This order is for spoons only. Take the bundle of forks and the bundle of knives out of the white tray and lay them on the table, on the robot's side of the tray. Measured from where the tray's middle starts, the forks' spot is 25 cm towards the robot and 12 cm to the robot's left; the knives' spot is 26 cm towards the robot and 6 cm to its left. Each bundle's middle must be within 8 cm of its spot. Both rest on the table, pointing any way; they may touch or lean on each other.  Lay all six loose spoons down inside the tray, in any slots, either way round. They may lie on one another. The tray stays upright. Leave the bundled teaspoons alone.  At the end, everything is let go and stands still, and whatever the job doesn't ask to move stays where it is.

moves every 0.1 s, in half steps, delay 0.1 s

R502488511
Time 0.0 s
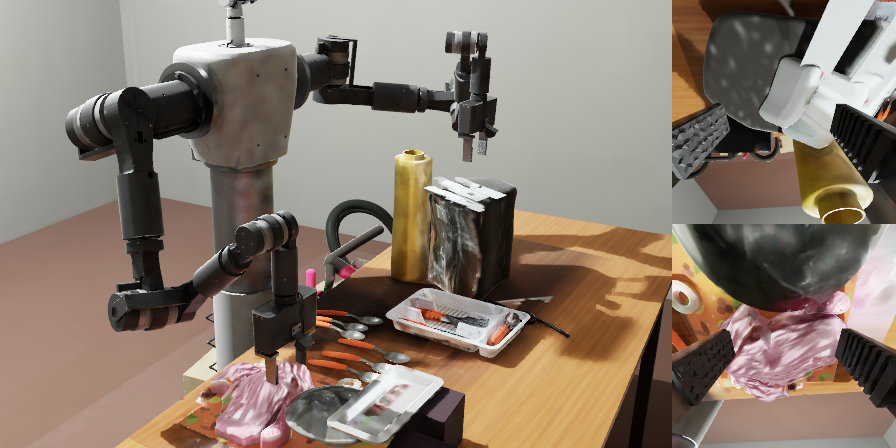C520 R478693581499600501443500418080e419673612 L590636757499600499444498417080e592622820

R504472521 L499504503
R511450545501500497500 L499504503
R516430564499498496500 L499504503
R525426584500498493500
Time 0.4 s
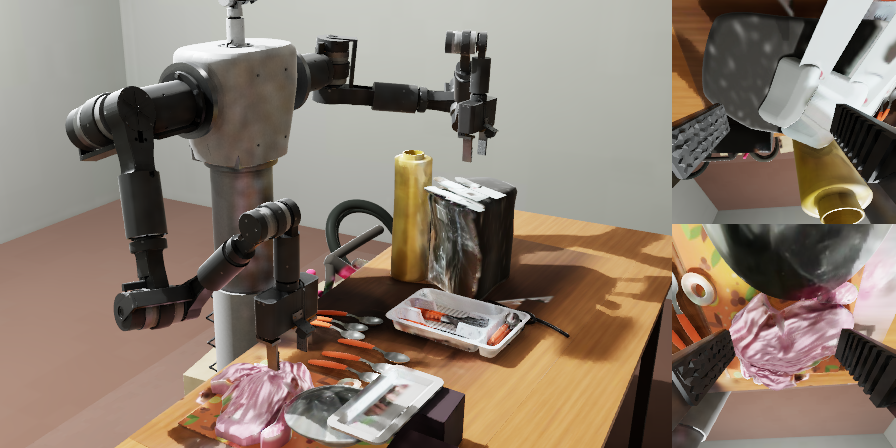C520 R479687589499600501443501418080e421672612 L590636756499600499443498418080e592622819

R528430599500498493500e516470463
R531450614500498493500e475444394
R521470604494494494500
R517488604494494494500
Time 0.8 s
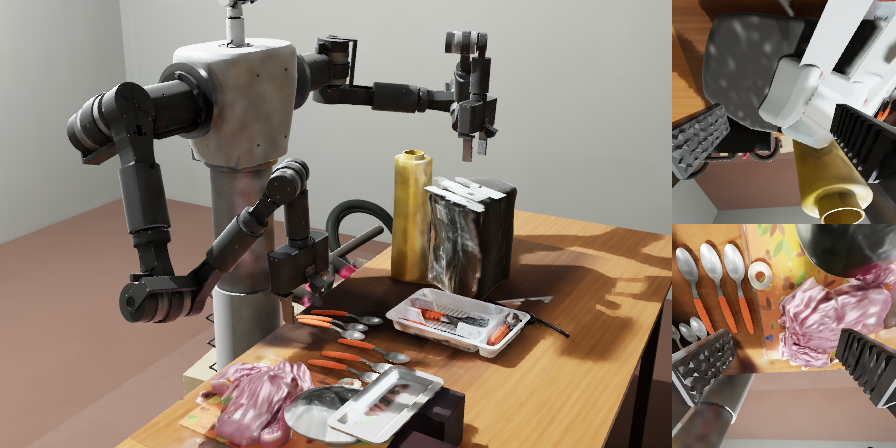C520 R485676613504600503442505419080e424665604 L590636756499600499444498417080e592622819

R521498606497494495500
R523502610497494495495e542454484
R529500623499494491495e558472514
R527498619497494492500
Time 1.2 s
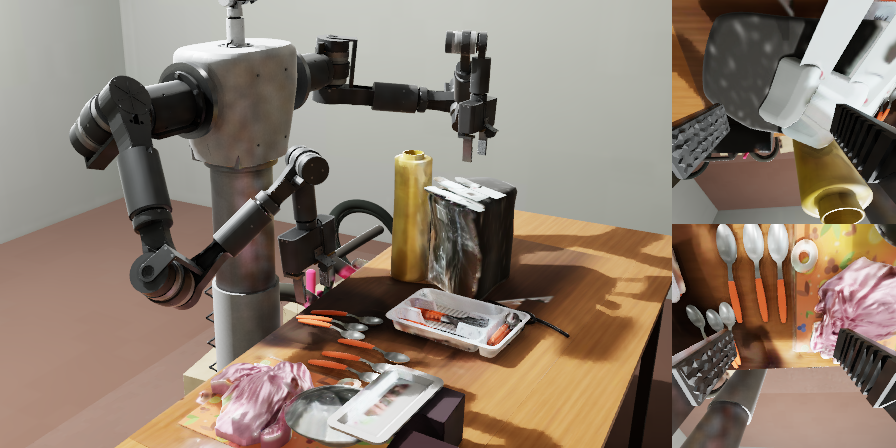C520 R490677636508600502444506418076e428654595 L590636757499600499444498417080e592622820

R528500625500494493500
R530500631502494492500
R529500630502496492500
R529500630502496492500
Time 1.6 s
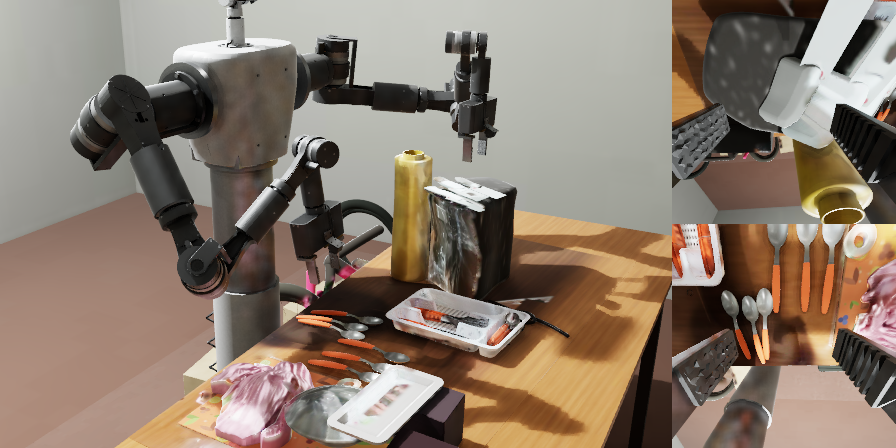C520 R496677661514599501446509416076e440655608 L590636757499600499444498417080e592622820

R527502631500496493500
R527502631501494494500e553494590
R529500633501494494500e550488589
R525500620501496494495
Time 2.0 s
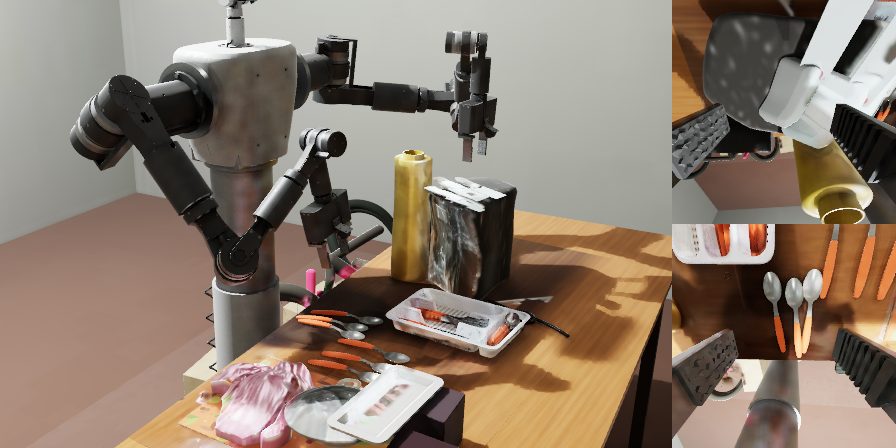C520 R502679688519598502448511415076e450656627 L590636757499600499444498417080e592622820

R521498611502498496495
R516498578
R510496554
R505496526e514486510
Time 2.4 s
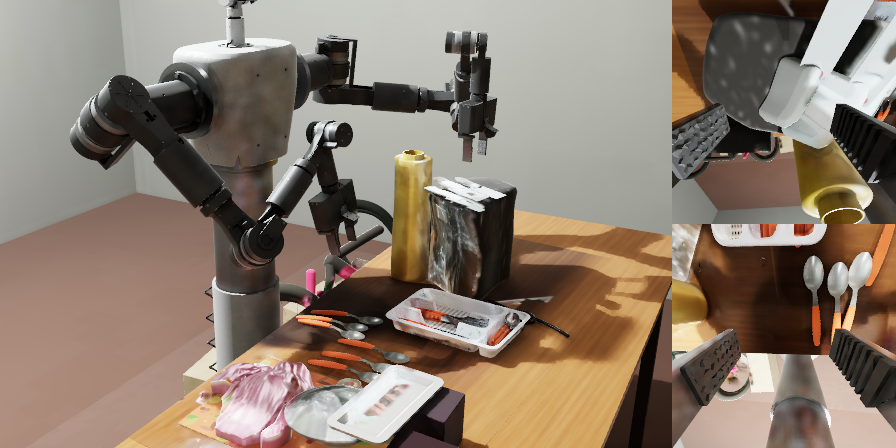C520 R506680707521598502449513415071e457655641 L590636757499600499444498417080e592622820

R502494506e509488496
R504494495
R503496498
R501496497
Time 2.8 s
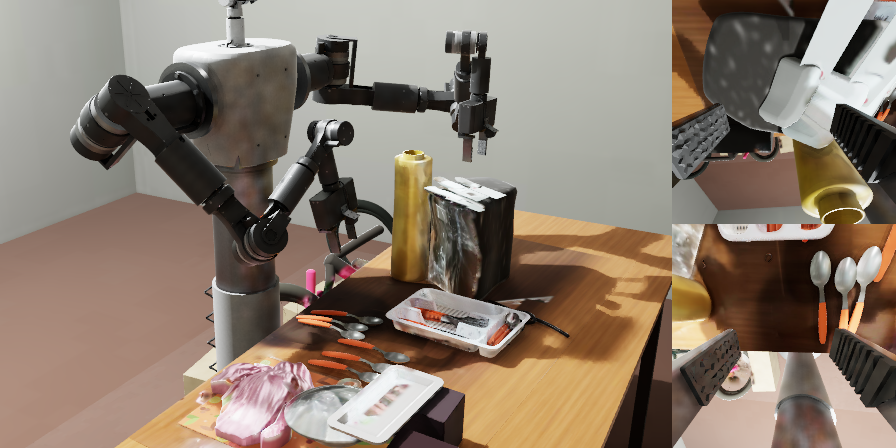C520 R506680710521598503449513415071e458653642 L590636757499600499444498417080e592622820

R501496497
R502496499
R502496496
R502496496
hold
R501512490497498499495
R499524481496496498495
R495556460490492499478
R494582441484486498479
R493594432482486498482
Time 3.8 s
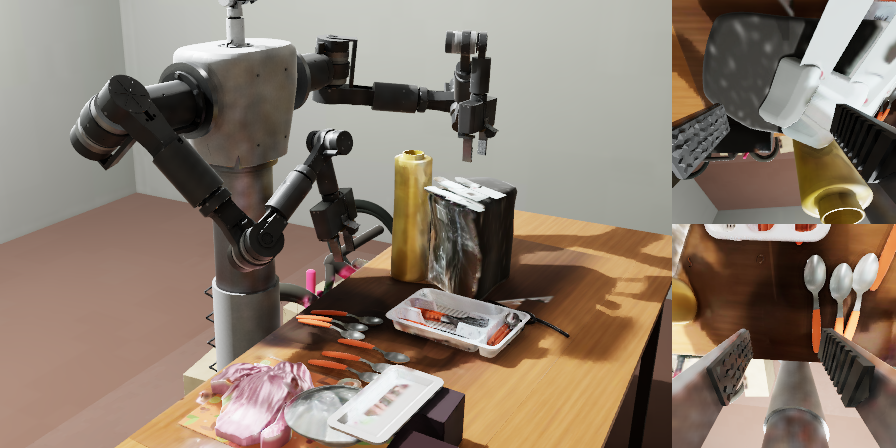C520 R506687704523597499453510412049e455655637 L590636757499600499444498417080e592622820

R489594430480486499489
R490568449487490502500
R494544466494496502500
R499520484
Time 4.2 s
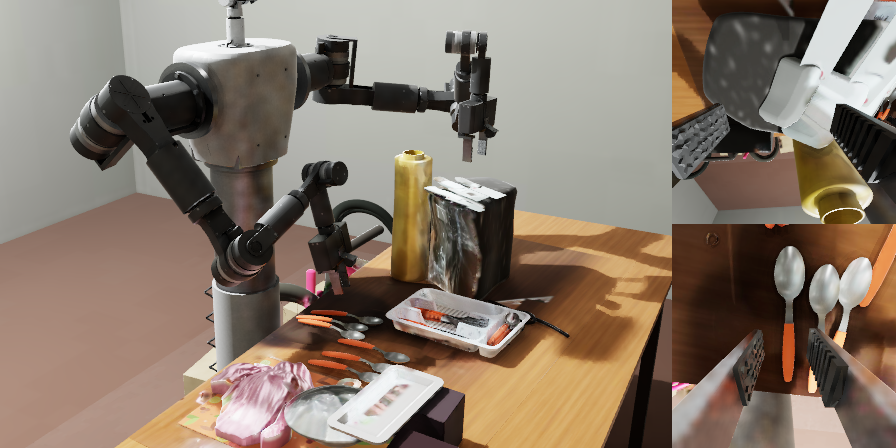C520 R505703693524597491461501408034e449658628 L590636757499600499444498417080e592622820

R498506494
R499500498
R502500499
R502514499
R500530500
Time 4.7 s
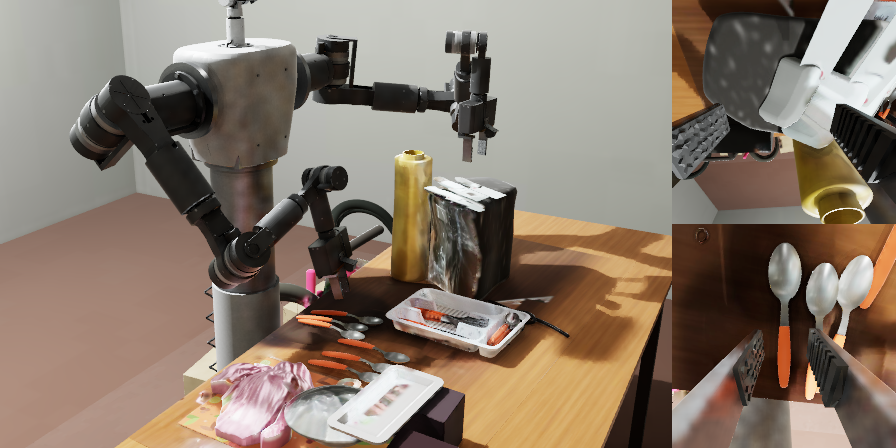C520 R505706692524597491462501408034e448659626 L590636757499600499444498417080e592622820

R496554501
R494572499
R493560497
R494540499
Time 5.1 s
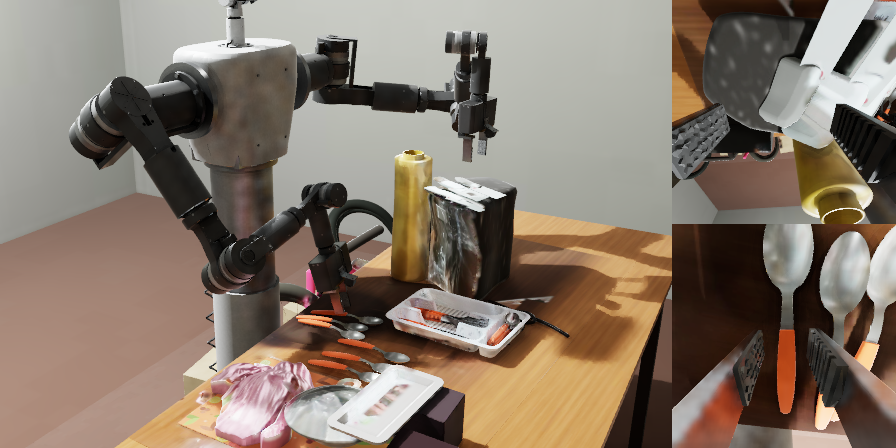C520 R505717692524597491462501408034e444662626 L590636757499600499444498417080e592622820

R497518499500500500466
R499506498500500500466
R501502497500500500482
R500500500500500500486
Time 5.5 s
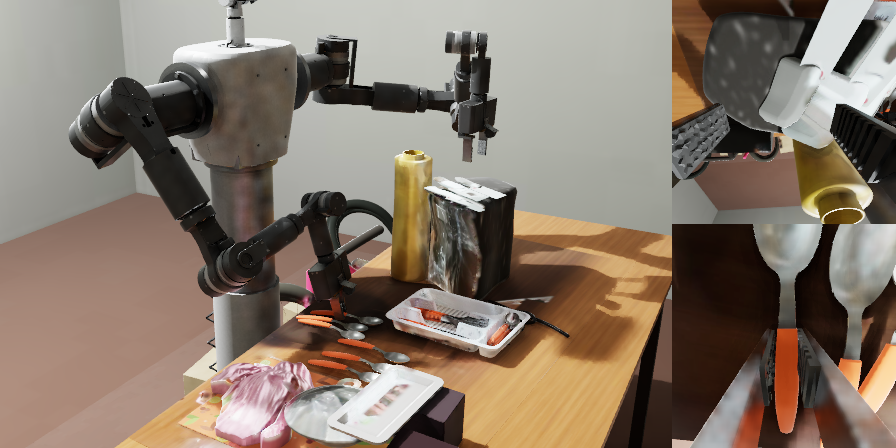C520 R504720692524597491462501408015e443663627 L590636757499600499444498417080e592622820

R500500500500500500486
R502500499500500500486
R498494501
R495490503
R497482502
R500476500
R502450499
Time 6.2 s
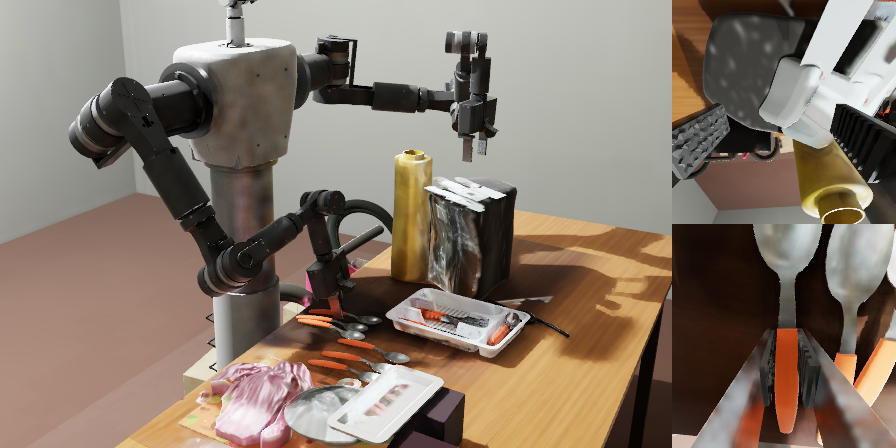C520 R503719692524597490462500408015e443663627 L590636757499600499444498417080e592622820

R502424499
R538426503504504495490
R571440505507506493490
R597466505512508492490
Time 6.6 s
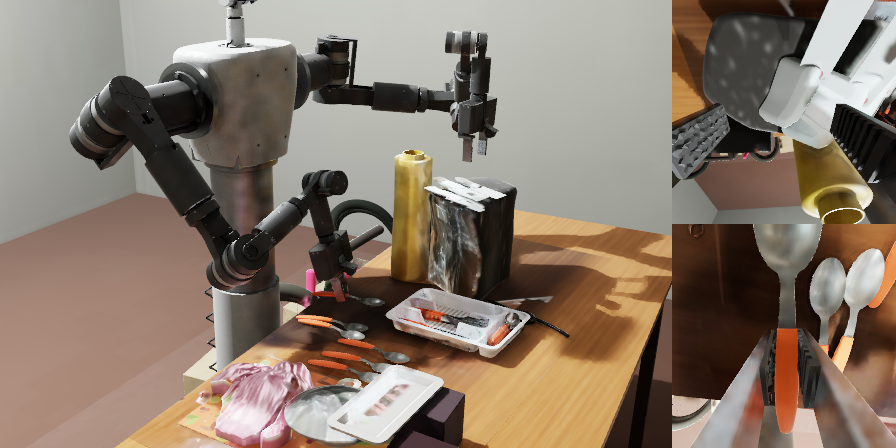C520 R507707692525597491460502408015e448659627 L590636757499600499444498417080e592622820

R615486507516508492490
R619498505518510491490e516496530
R619498505519512489490e514498536
R615502510521514491490
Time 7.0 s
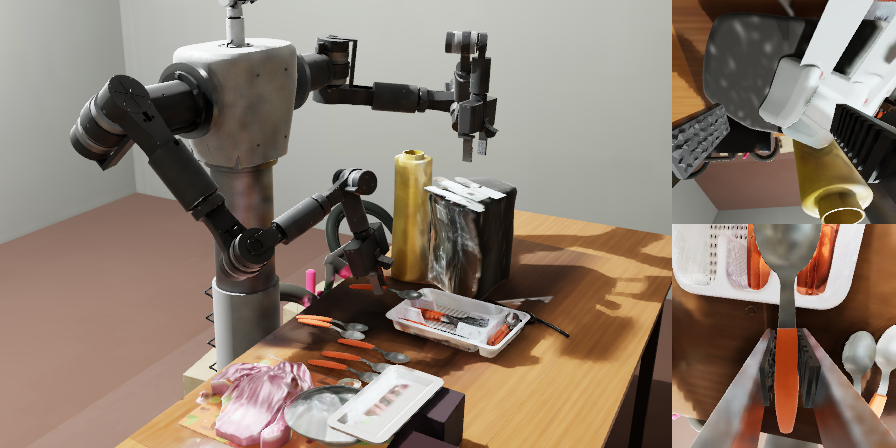C520 R528703694531595499456514411015e452656631 L590636757499600499444498417080e592622820

R617500509521514491490
R618500508518512491490
R617500506516510492490
R604498508514508493490
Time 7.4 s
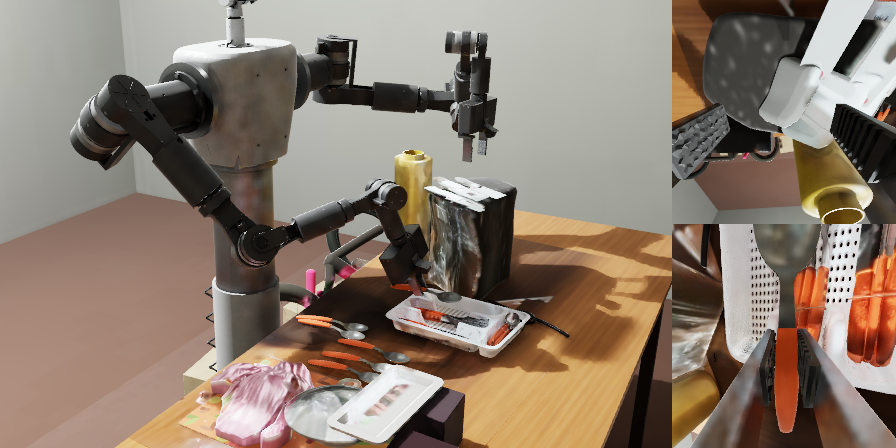C520 R556705695539592511449531419015e458653639 L590636757499600499444498417080e592622820

R592496508511506495490
R565496507506504498490
R542494505504502499490
R521496503
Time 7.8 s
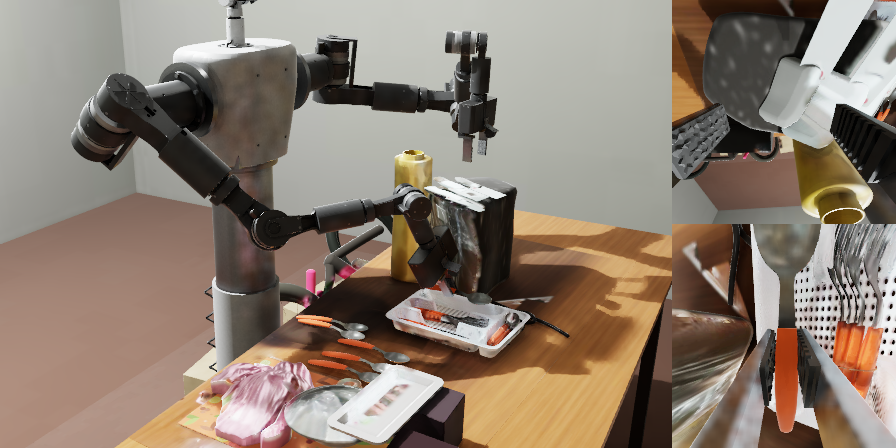C520 R572706696542590515447537424015e464646646 L590636757499600499444498417080e592622820

R506496501
R501496502
hold
R503510501
R504522502
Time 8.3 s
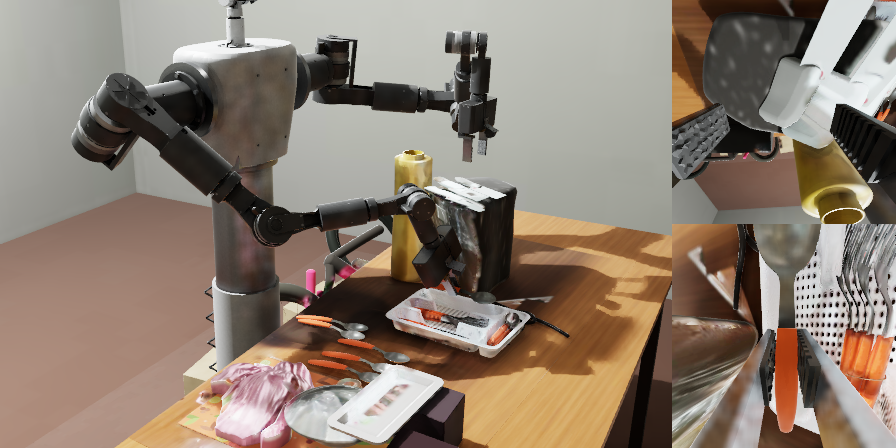C520 R574706697542589516448538424015e466645648 L590636757499600499444498417080e592622820

R502540503
R501552504
R498544501
R498530501
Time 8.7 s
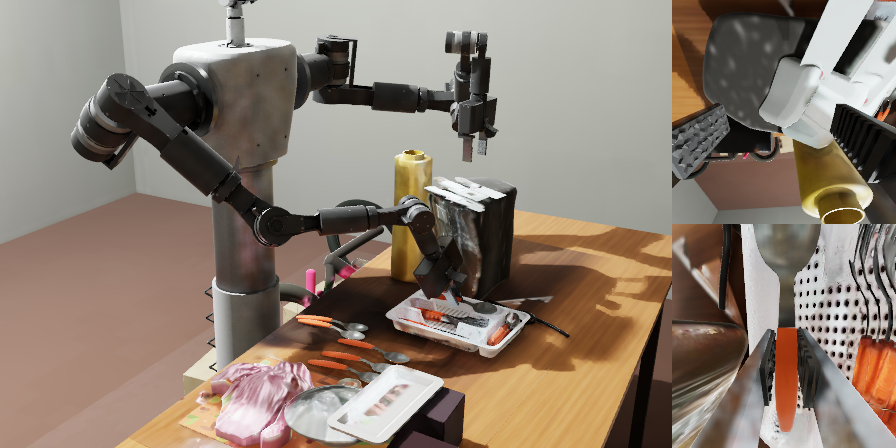C520 R575714697542589516448538424015e465645650 L590636757499600499444498417080e592622820

R500514500500502500514
R498504501500502500513
R500500500500500500509e503494491
Re503492491
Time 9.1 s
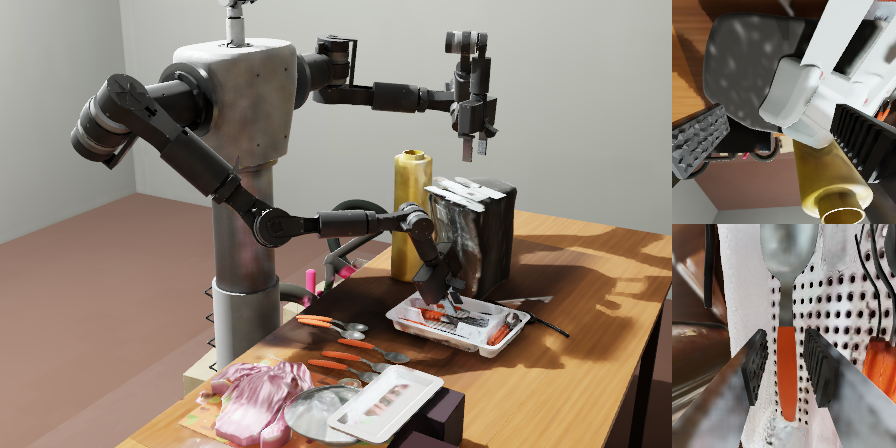C520 R574717697542589516447538424028e465646651 L590636757499600499444498417080e592622820

R502498496
hold
hold
R496474498
R491452497
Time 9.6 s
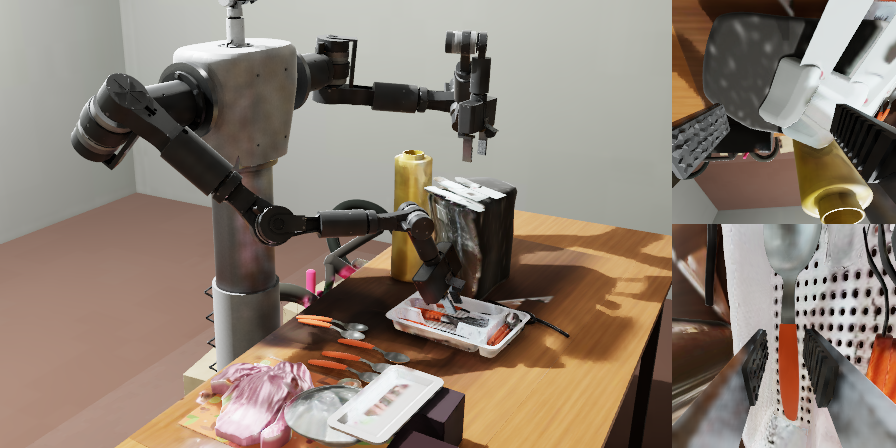C520 R574716698542589516447538424028e466645650 L590636757499600499444498417080e592622820

R474446476494498509522
R456452460486496519522
R457472450483498521513
R456496448483498521505
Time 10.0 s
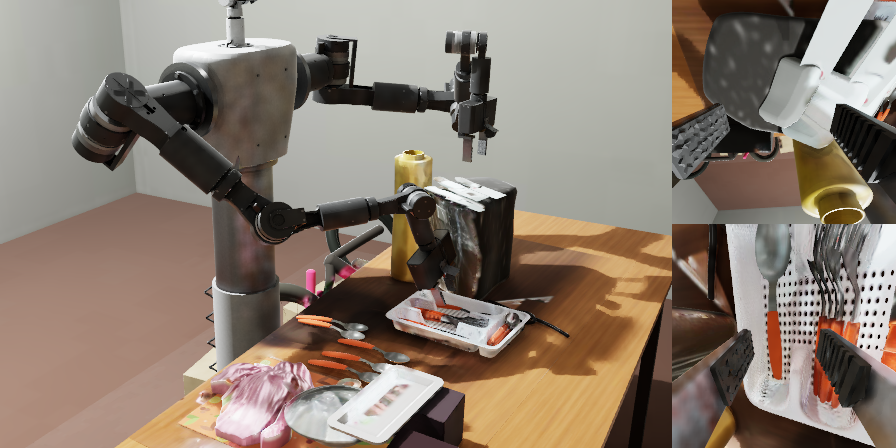C520 R567707693533594511445528421051e466643645 L590636757499600499444498417080e592622820

R467504462490498514500
R481504475494498506500
R491504487
R498502497
